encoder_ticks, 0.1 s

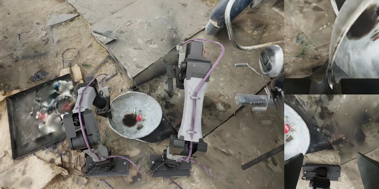R joints -11 86 109 -88 -5 -11, 274 -203 297, 43 1 -90, 3 -100 0, 87. L joints 10 94 65 -64 19 10, 236 150 77, 0 -33 -94, 2 -94 33, 3. Camera -111 -36 954, 48 1 -88, -3 -100 -2
1928,3028,3289,1049,1993,1924,87,2160,3123,2782,1321,2267,2158,3

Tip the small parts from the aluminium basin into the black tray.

1928,3028,3289,1049,1993,1924,87,2179,3099,2818,1272,2262,2160,0
